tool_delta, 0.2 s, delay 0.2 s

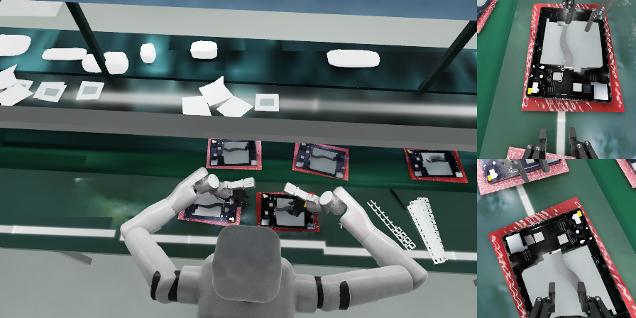R 254 1231 457, -46 85 25, 42 -4 91, 30. L 59 1246 496, 67 74 4, 5 0 -100, 30. Camera 1317, 1 87 50, 100 -2 0

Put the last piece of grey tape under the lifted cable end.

R479501487492502512501 L489501493499497501501
